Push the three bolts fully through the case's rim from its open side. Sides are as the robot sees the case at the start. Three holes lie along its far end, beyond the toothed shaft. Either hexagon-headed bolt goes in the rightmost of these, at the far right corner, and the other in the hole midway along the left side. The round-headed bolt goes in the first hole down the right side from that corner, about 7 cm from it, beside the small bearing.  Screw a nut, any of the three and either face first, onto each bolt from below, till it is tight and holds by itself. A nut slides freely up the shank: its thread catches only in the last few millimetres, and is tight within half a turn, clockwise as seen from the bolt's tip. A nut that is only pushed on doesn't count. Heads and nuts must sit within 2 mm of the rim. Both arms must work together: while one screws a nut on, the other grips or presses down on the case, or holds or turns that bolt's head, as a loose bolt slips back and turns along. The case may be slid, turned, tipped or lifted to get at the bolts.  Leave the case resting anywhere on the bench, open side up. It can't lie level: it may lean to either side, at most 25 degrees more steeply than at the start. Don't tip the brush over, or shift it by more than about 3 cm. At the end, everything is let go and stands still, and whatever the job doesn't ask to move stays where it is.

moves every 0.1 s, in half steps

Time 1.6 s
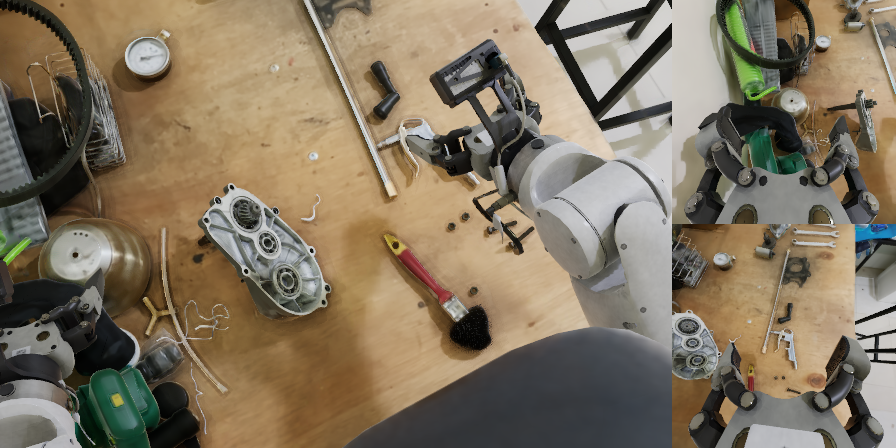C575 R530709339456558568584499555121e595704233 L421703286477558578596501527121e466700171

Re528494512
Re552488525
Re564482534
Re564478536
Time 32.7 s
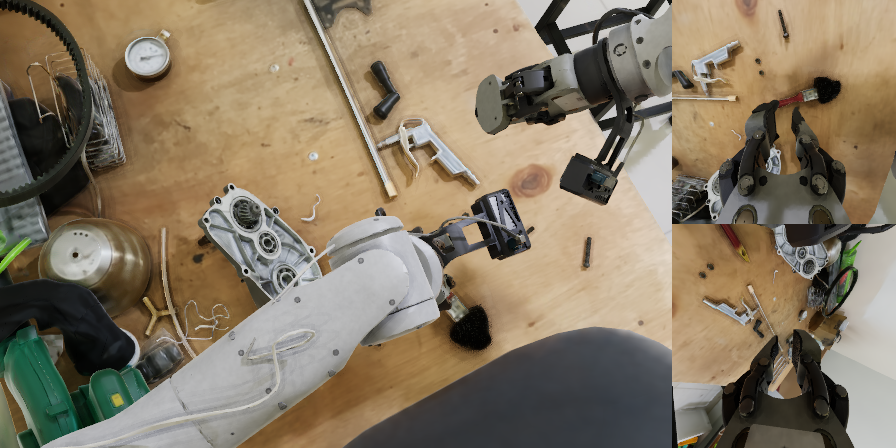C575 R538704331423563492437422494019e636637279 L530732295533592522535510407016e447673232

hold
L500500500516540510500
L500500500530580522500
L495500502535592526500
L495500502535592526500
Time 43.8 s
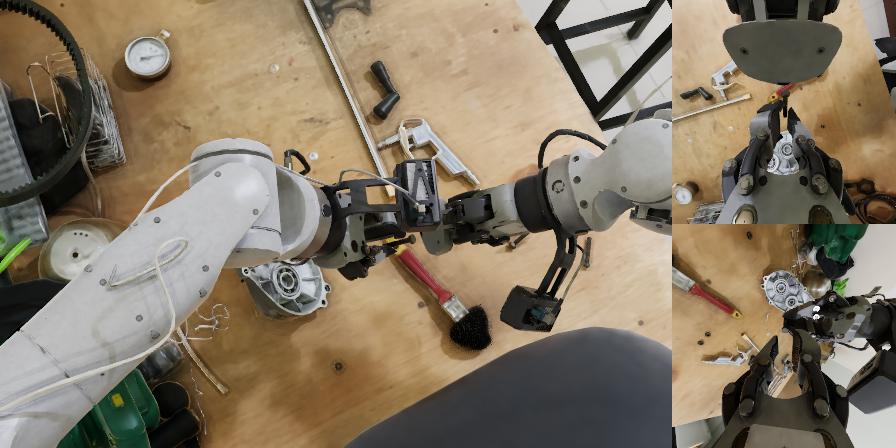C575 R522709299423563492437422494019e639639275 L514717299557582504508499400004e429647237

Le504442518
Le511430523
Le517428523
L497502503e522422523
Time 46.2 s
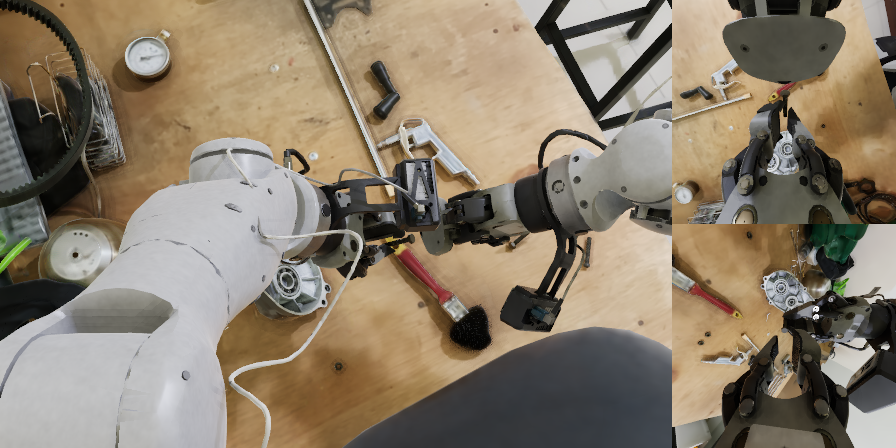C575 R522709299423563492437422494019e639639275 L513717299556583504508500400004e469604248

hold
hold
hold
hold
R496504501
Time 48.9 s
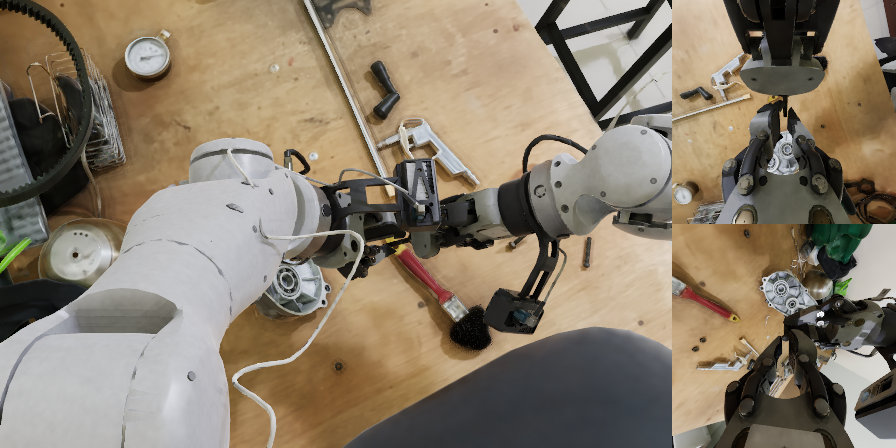C575 R519713299423563492437422495008e636640279 L514717299556582504508500400005e470604248

L500500500500500500516
L500500500500500500512
hold
hold
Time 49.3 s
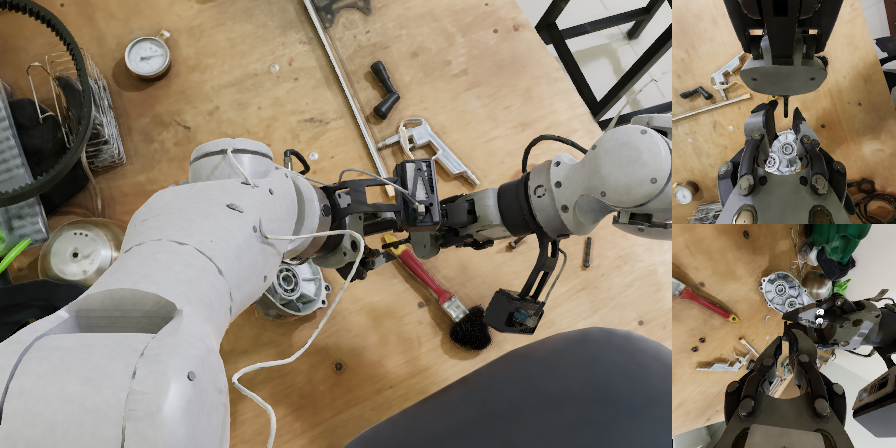C575 R519712299423563492437422495008e636639279 L514717299556583504508500400019e470603248

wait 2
L486482497
L470462494501502503500
L468486478503510516500
L475520459504518525500e482482491
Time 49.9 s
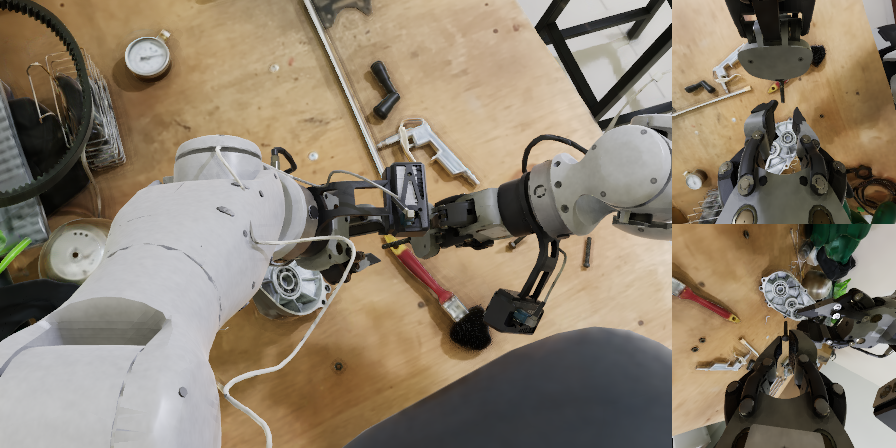C575 R519712299423563492437422495008e636639278 L508715296550587503503502400019e469599246

R515492505499498515493 L483544443502524529500e482494498
R533482510497498531493 L490542445503522527500
R533498508496502518493 L498526463501514515500
R535500509496502518493 L495526462502516518500e491502501
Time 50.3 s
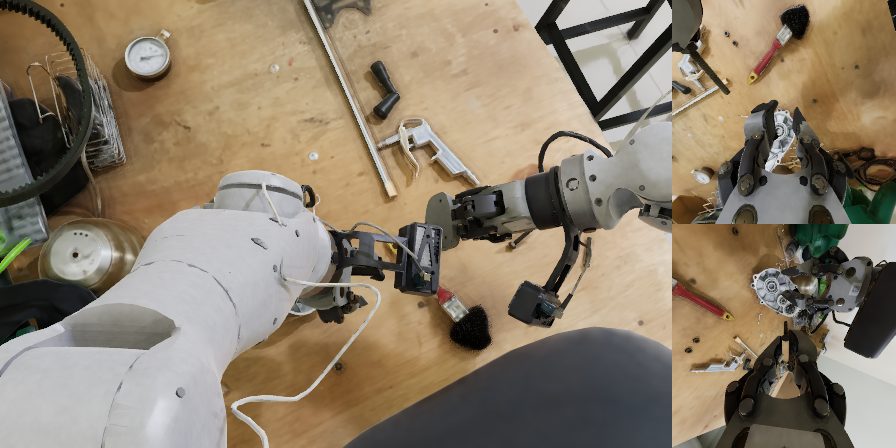C575 R523709301413549491451413495008e639639274 L505723287534594499488503401019e470598246

R534484506495498530493 L484538456505520527500e493506502
R531498507496502518493 L501526462499514515500
R532498505496500518493 L497528461501514515500
R536484507495498530493 L486540457504520525500e509512505
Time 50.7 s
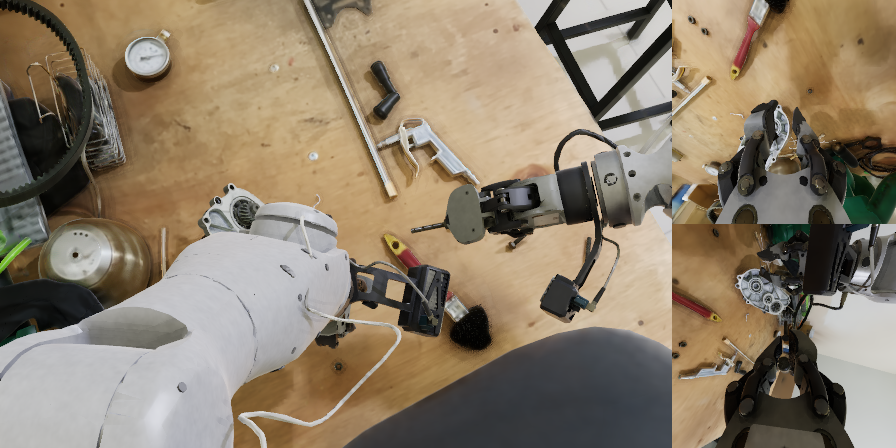C575 R528704302406531488469405496008e641640271 L502729280519598499476503403019e470599246

R531498509496502518493 L492530459499516519500e485516507
R530498505496500518493 L500530464502514513500
R535484504495498530493 L489540460503518520500
R528500506496500518493 L495532462498514516500e498524510
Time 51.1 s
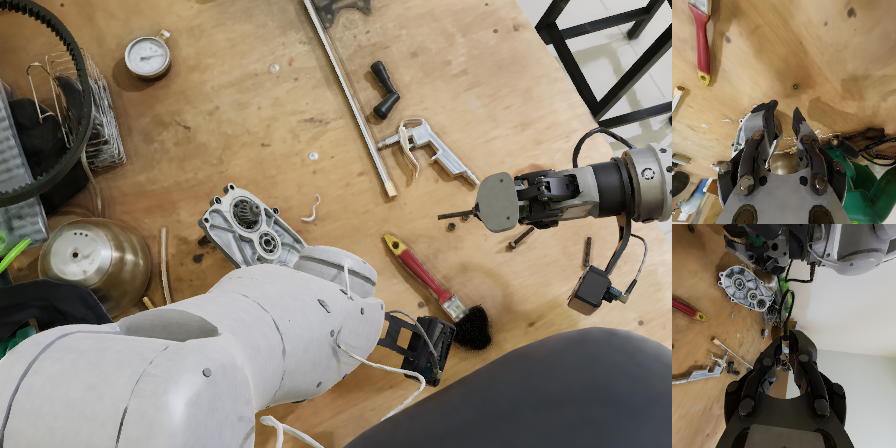C575 R534701304402515488486401498009e641640271 L501736273506600499466501406019e472602248

R525502503496498516493 L496532477500508511500e476536513
R525488503498498523493 L502538484502504505500
R526498503496500518493 L501540479498506506500
R513502498497498509493 L498534489499504504500e479542510
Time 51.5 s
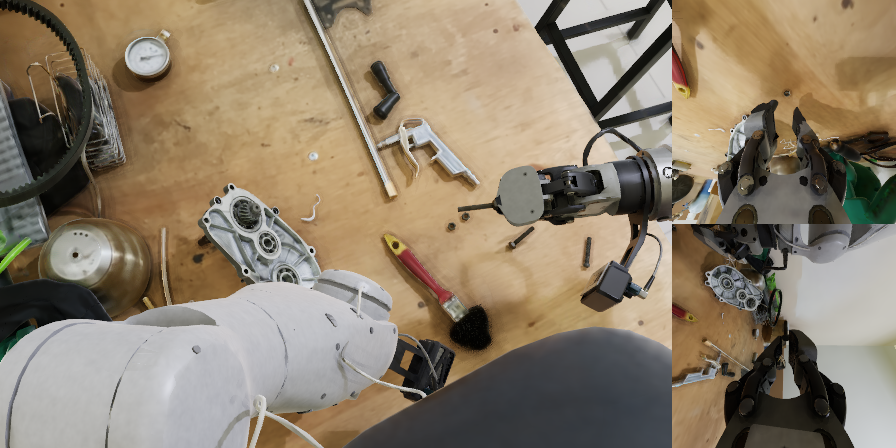C575 R540699305401500488500400500009e640642273 L499744269499600500461499408019e470610250

R503506497 L499528497e462544510
L504524495
L505518498
L500516500e470532502
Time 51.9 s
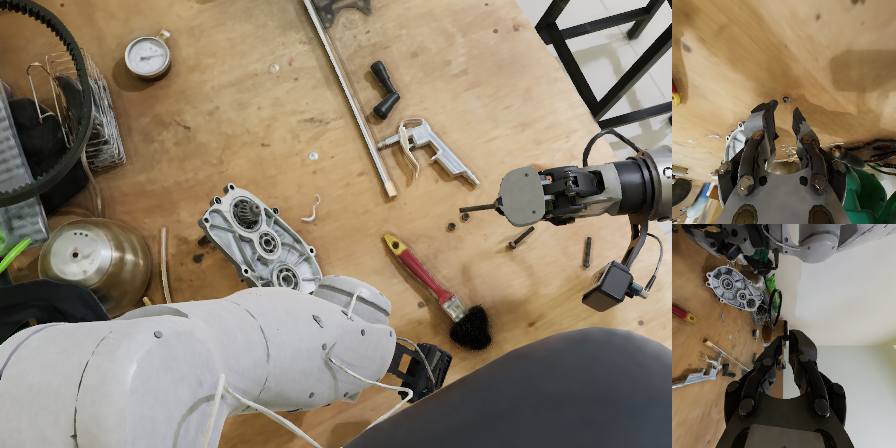C575 R540700305401500487500400500009e639642274 L499748269499600500461499408019e465616251

L500516500e461538501
L506516496
L505514498
L502508501e477526498
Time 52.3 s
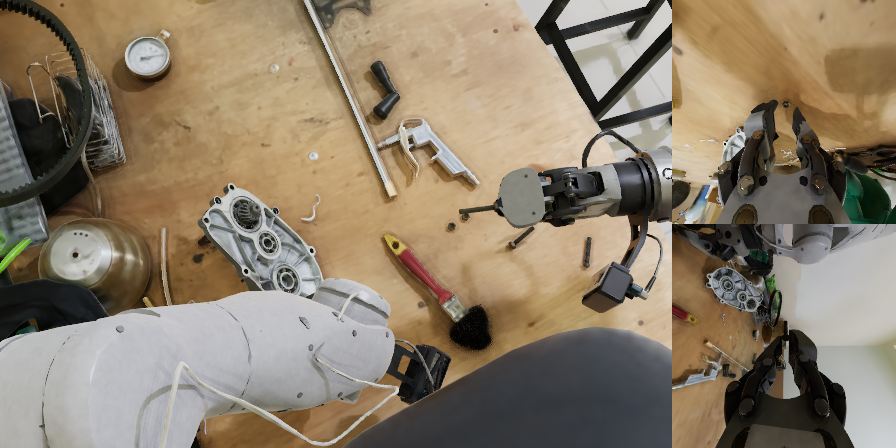C575 R540700305401500487500400500009e639642274 L499751268499600500461499408019e460621252

L500504500e477520498
L505502498
hold
hold
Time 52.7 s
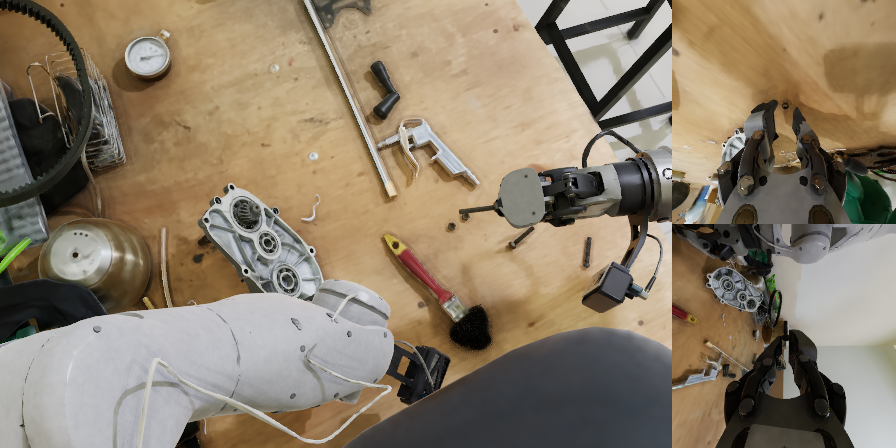C575 R540700305401500487500400500009e639642274 L499751268499600499461499408019e458623251

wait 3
L499506502
L497512501
L498512499
L499514497e484528498
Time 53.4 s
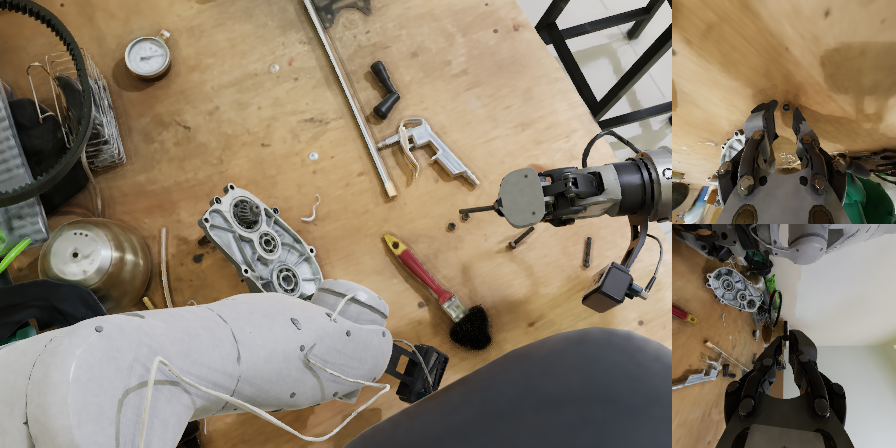C575 R540700305401500487500400500008e639642274 L499753269499600500461499408019e458625251

L501514498e478532496
L501514496
L503508499500500500481
L501502498499502502481
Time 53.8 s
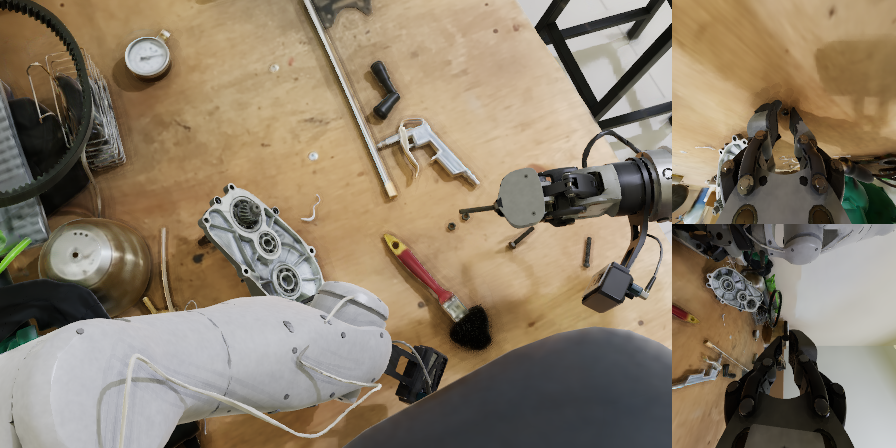C575 R540700305401500487500400500008e639642274 L499755269499600500461499408010e455629251

L499500497499502502491
L501500498500500500491
L501500498500500500491
hold
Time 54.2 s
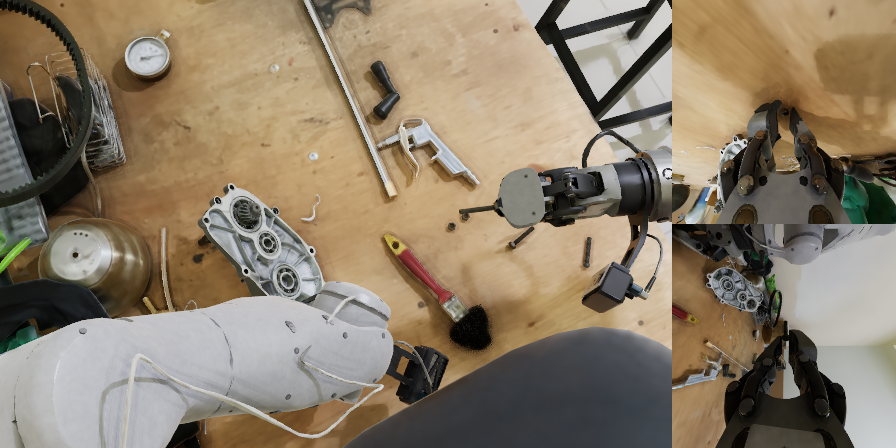C575 R540700305401500487500400500008e639642274 L499755269499600500461499408010e455628251

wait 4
L498470499
L498440499
L500436506
L503436516500498494491
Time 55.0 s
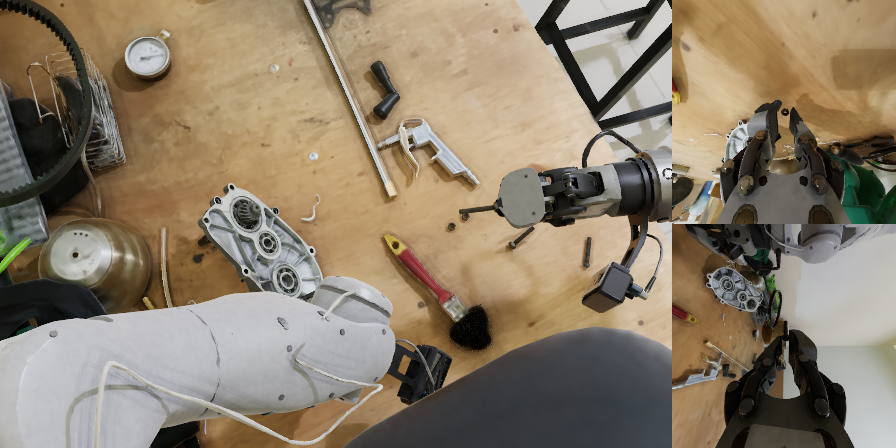C575 R540700305401500487500400500008e639642274 L499745268499600499461499408010e453621250

L507432522498496489491
L504448523502496490491
L507456534501496481491
L511454546498494471491
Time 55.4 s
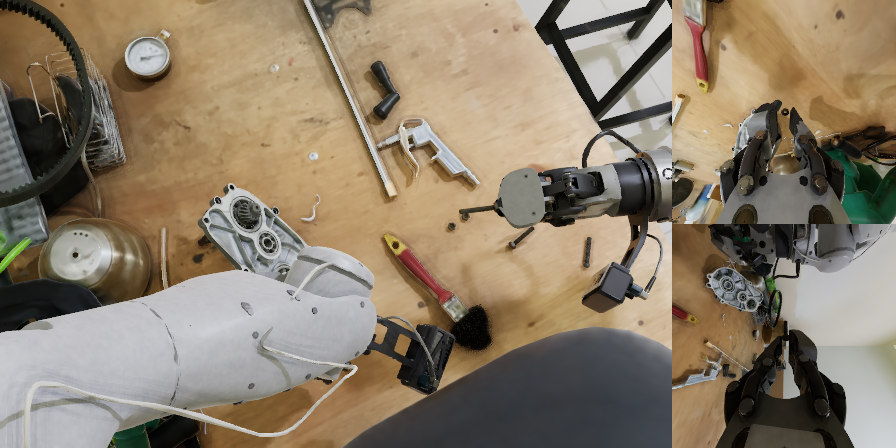C575 R540700305401500487500400500008e639642274 L501736271508600497462500408010e448615248

L504464548499492478491
L506466547499492478491
L513460552496490471491
L506466549500490477491
